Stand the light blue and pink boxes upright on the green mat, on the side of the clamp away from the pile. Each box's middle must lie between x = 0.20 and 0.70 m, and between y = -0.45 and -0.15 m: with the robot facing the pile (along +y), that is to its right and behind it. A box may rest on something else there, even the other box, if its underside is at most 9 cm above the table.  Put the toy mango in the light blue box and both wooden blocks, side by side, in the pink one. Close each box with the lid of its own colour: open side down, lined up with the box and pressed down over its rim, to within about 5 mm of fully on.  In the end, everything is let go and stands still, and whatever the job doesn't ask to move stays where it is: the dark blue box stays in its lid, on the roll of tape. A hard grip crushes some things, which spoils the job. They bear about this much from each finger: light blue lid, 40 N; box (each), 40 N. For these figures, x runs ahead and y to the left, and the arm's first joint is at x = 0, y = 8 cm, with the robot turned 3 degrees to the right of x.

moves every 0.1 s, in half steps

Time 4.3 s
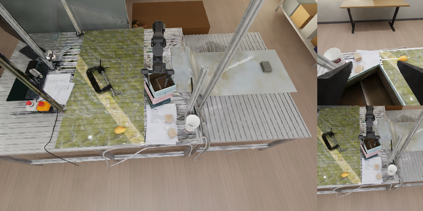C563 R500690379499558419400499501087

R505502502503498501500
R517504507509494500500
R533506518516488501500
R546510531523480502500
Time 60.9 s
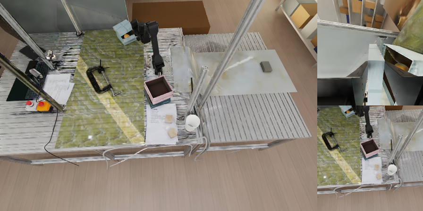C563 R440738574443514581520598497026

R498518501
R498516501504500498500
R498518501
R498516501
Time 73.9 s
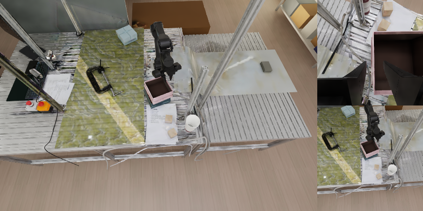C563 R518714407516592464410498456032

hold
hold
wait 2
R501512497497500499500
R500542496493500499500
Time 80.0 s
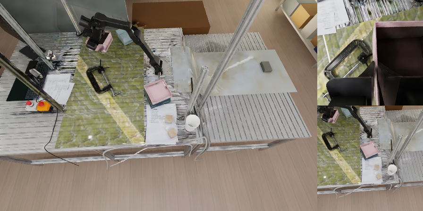C563 R381712486457590511523499597002

R498504538500510500500
R501502515
hold
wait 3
R493510508
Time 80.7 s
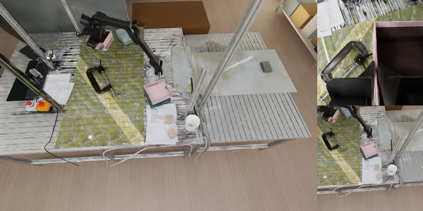C563 R380713489458590512526499596002

R479538530498506501500
R465578561500514500500
R460614588500520500500
R465634599500524500500
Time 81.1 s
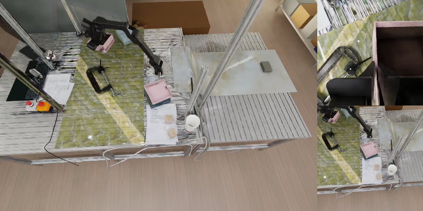C563 R374730502459590516536499593002

R479638603498524501500
R492630595498522501500
R501606577500518500500
R505564547500512500500
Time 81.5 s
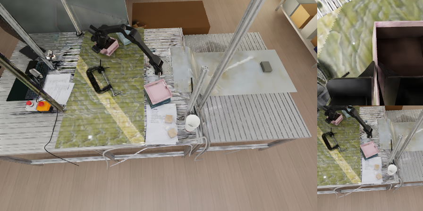C563 R373754520462590522549500587002

R502526517
R499504503
hold
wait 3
R500506500
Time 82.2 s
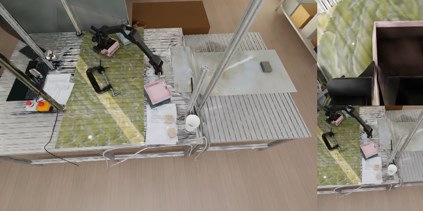C563 R373755521462590522550500587002

R500520500
R500526500
R500516500
R500504500
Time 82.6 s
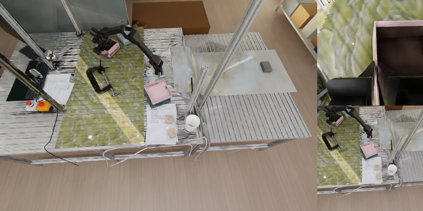C563 R373759521462590522550500587002

hold
hold
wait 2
R502498499500500500540
R502494499500500500540
